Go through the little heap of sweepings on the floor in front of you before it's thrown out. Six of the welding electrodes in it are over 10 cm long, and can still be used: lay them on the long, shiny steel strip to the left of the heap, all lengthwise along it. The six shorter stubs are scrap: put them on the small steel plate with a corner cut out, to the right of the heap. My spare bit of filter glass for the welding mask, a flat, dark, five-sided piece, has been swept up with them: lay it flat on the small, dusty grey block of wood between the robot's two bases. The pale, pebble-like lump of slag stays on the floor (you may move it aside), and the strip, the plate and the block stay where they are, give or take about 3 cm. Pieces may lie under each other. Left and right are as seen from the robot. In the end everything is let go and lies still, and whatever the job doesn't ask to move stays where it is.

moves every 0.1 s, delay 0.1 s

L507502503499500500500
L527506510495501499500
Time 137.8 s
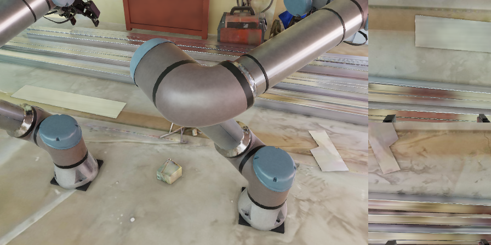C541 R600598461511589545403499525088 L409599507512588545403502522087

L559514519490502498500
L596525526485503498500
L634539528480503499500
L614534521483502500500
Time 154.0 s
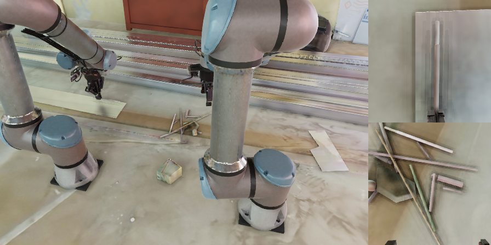C541 R521680493498600502486498599088 L396694522500600500470500405004

R474524488498508498500
R482517491499505498500
R488511494499503499500
R493507497
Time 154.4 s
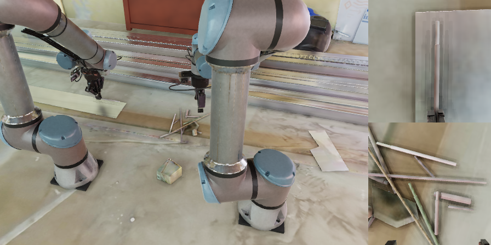C541 R515686490500600500492500600088 L396694522500600500470500405004

R497504498
R498503499
hold
hold
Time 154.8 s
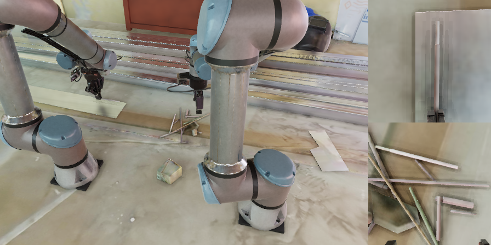C541 R514687490500600500492500600088 L396694522500600500470500405004

hold
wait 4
R497501500500500500460 L500506500
R494503501500500500460 L500512500
R491505501500500500460 L500513500
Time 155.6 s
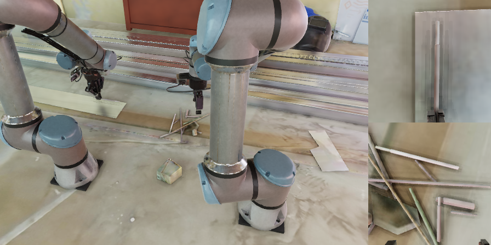C541 R513687490500600500492500600088 L396695522500600500470500405004

R490507502 L500512500
R489508502500500500460 L500509500500500500514
R489509502500500500460 L500505500500500500511
R489510502500500500462 L500503499500500500511
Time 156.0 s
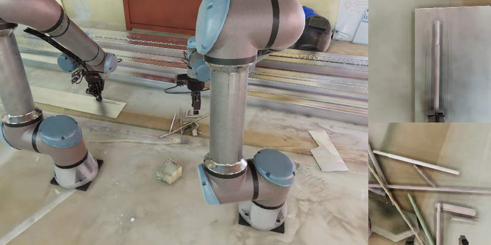C541 R511689490500600500492500600047 L396697522500600500470500405004

R489510502500500500464 L501502499500500500511
R490511502500500500468 L500498499500500500507
R491512502500500500479 L500494500
R493513502500500500493 L500488500
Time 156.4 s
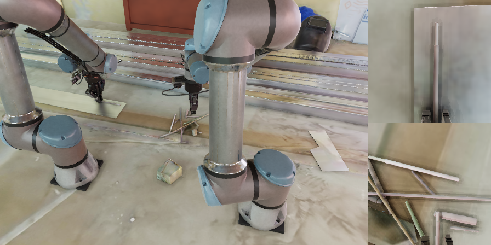C541 R508692490500600499492501600012 L396698522500600500470500405015

R494514501 L500484500
R496516501 L505482503500502500509
R497517501 L509482505500504500509
R499516500 L514483507500507500509
